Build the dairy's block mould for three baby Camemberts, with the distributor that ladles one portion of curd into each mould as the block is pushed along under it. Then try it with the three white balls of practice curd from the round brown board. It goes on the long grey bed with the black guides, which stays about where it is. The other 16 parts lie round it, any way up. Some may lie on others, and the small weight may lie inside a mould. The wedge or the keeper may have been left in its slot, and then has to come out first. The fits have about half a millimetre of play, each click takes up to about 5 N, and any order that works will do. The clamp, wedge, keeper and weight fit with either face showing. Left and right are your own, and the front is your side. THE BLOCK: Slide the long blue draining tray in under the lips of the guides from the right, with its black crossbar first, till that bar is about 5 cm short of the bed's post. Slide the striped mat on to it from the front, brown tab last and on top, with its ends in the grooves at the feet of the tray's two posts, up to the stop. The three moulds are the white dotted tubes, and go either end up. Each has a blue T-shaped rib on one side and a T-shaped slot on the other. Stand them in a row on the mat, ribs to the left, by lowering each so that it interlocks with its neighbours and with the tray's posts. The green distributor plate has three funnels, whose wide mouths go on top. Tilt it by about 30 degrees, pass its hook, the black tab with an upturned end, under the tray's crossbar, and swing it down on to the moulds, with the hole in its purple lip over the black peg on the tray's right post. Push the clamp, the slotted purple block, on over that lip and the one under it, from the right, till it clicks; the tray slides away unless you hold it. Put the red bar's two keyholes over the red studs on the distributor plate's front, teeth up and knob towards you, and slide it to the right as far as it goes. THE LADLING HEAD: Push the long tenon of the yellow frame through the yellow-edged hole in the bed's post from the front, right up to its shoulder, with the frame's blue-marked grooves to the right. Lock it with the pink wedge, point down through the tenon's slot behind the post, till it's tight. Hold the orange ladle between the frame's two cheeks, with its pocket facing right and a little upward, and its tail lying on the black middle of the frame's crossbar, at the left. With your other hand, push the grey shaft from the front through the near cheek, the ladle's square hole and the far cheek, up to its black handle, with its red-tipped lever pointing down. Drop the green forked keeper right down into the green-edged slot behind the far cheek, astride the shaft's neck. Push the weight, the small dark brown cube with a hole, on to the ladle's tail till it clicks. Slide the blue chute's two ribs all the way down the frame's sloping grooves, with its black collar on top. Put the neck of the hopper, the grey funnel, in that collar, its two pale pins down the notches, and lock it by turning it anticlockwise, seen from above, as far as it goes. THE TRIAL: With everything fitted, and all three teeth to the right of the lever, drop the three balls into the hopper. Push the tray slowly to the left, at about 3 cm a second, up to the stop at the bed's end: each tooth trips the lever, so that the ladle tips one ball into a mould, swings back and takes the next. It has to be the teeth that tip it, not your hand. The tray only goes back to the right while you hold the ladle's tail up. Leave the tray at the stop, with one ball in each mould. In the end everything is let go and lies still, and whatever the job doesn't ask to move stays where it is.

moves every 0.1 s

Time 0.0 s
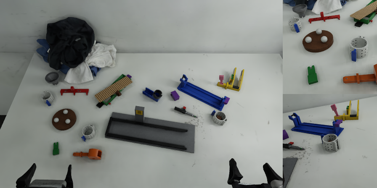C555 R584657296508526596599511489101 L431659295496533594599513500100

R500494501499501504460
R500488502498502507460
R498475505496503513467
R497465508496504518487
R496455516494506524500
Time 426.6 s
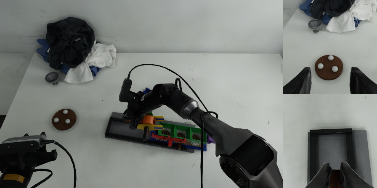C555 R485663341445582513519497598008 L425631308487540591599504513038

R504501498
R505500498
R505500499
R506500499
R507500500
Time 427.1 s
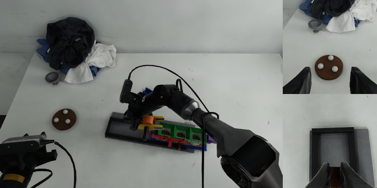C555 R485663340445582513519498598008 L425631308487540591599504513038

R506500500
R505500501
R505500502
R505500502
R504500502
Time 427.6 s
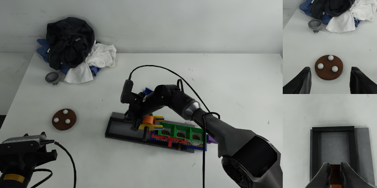C555 R486663340445582513519498598008 L425631308487540591599504513038

R504500502
R503500501
hold
hold
hold
hold
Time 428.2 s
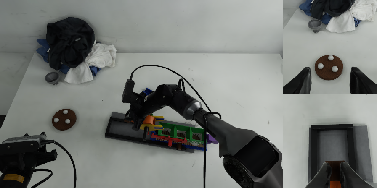C555 R487663340445582513519497598008 L425631308487540591599504513038

R499500500500500500523
R499500500500500500523
R499500500500500500513
hold
hold
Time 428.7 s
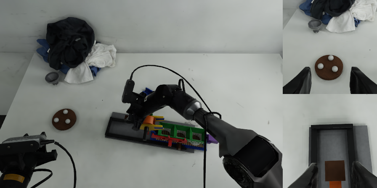C555 R487663340445582513519497598031 L425631308487540591599504513038

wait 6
R504495499
R509489497499500499500
R517481498499500501500
R523474499
R528470518504504510500
R529470534507507518500
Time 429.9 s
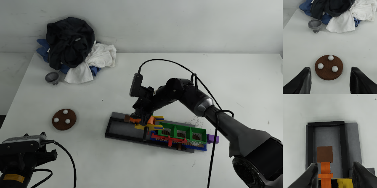C555 R494656343441579515522497598031 L425631308487540591599504513038

R534464543512510521500
R537456547517513521500
R543469546515516517500
R548486546512517514500
R545518541504516508528
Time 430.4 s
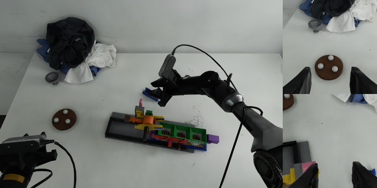C555 R508646360430560538540489591031 L425631308487540591599504513038

R540541535498514504528
R530558529494511501516
R525566525492509500500
R520559520492507499500
R516549517494506500500
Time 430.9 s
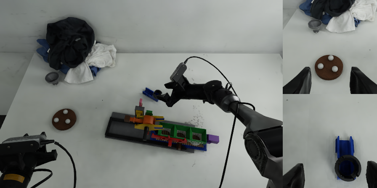C555 R522669372436562545555497583059 L425631308487540591599504513038

R510535513496504500500
R505525512498503500500
R499515510
R495509509
R495503507
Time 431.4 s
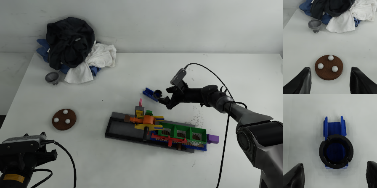C555 R524680376438565545559500581059 L425631308487540591599504513038

R495499504
R496497502
R496497501
R496497501
R496497501
R497497501
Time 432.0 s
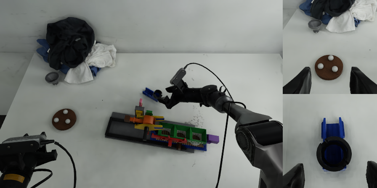C555 R524680377438564546559499581059 L425631308487540591599504513038

R498498501
hold
hold
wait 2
R497504500499499500500
R495507501498499500500
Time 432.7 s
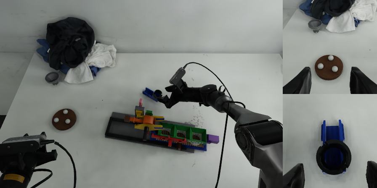C555 R523680377438564546559499581059 L425631308487540591599504513038

R491510503
R489512505
R488513506
R488513507
R491510506
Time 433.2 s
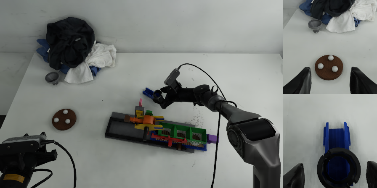C555 R518684379437564544558500582059 L425631308487540591599504513038

R494508505
R498505503
R500503503
R501502502
hold
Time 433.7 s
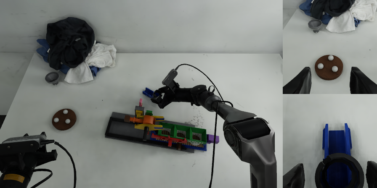C555 R517686381437564544558500582059 L425631308487540591599504513038

R501500500500501499470
R501501500500501499470
R501501500500501499482
R501500499500501500490
R501500499500500500490
R500500498499500500490
R500500498
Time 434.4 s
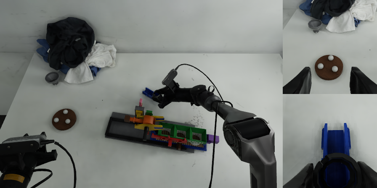C555 R517686381438564545558500581040 L425631308487540591599504513038

hold
hold
hold
R500492499
R499483499500499501490
R501470497
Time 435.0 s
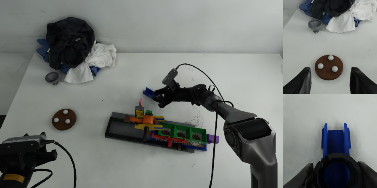C555 R517684380439565545559500581040 L425631308487540591599504513038

R502459495500498500490
R504448478501495499490
R507443463501493497490
R511439453503492496490
R514439449503492496490
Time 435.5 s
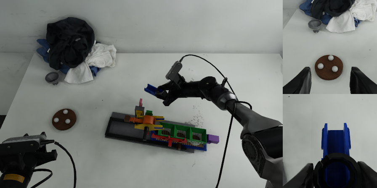C555 R519663369438566542553495585040 L425631308487540591599504513038

R516441448504493496490
R518442448506493495490
R522448444506494493490
R526453440505494491490
R531471436501494489490
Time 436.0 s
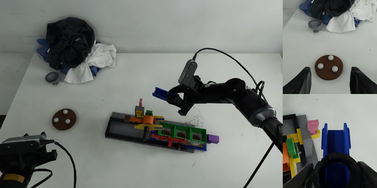C555 R527640347440568543544483588040 L425631308487540591599504513038

R535487433498495486490
R530517447491496487490
R524540462485498488490
R513544479484499491490
R505538487487500494490
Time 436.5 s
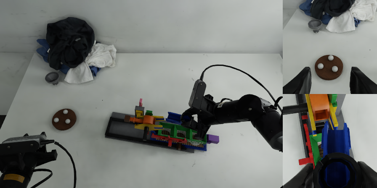C555 R536647328451582530536488592040 L425631308487540591599504513038

R497525495491500497490
R491517498495500499490
R491509501
R495505502
R498503503
